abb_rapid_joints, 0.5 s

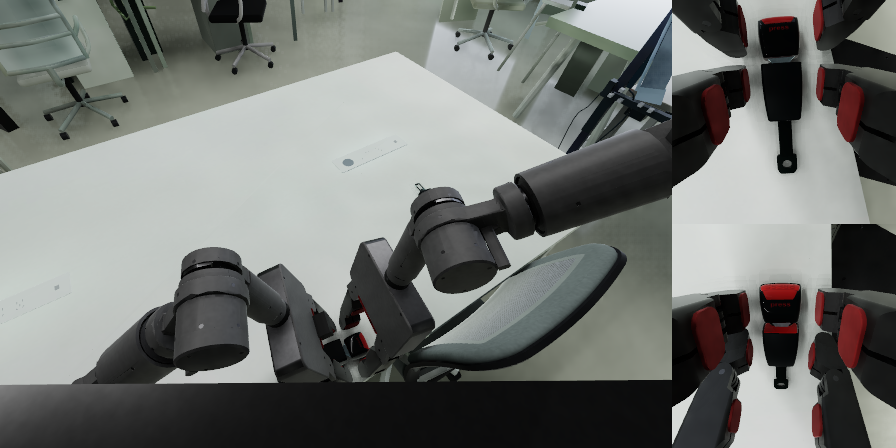R joints 7 101 -26 -89 -79 -53 -17, 372 -55 29, -5 16 -99, -93 -36 -1, 93. L joints -100 -109 163 -111 -5 114 -5, 354 -1 31, 8 -30 -95, -97 -25 0, 98. Torso joints 582. Base. Head 0 52. Camera 139 -2 764, 62 -1 -79, -1 -100 0
T_ROB_R: MoveAbsJ [7.5,101.0,-26.1,-88.8,-79.1,-53.3,-16.8], vmax, fine, tool0;
T_ROB_R: g_MoveTo 93.2;
T_ROB_L: MoveAbsJ [-100.0,-109.0,163.0,-111.4,-4.7,114.4,-4.6], vmax, fine, tool0;
T_ROB_L: g_MoveTo 98.3;
Set_torso [582.3];
Set_base [0.0,0.0,0.0];
Set_head [0.0,51.9];

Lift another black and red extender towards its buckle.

T_ROB_R: MoveAbsJ [7.4,99.9,-24.6,-89.5,-79.8,-54.8,-16.7], vmax, fine, tool0;
T_ROB_R: g_MoveTo 106.0;
T_ROB_L: MoveAbsJ [-100.3,-109.5,163.0,-111.7,-4.8,115.2,-4.7], vmax, fine, tool0;
T_ROB_L: g_MoveTo 106.0;
